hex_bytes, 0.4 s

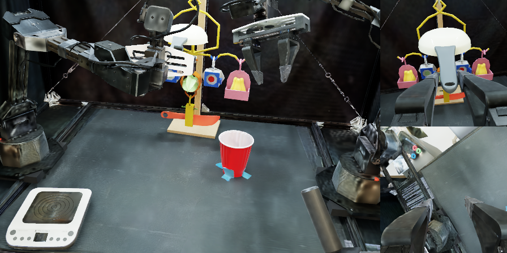R 170 244 663, 3 85 -52, -75 37 55, 43. L -34 241 819, 23 -1 97, 97 4 -23, 23. Camera 618, 2 47 88, 100 -4 0

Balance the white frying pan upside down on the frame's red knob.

8008008008008008005187FC80089881C8097C4FFF
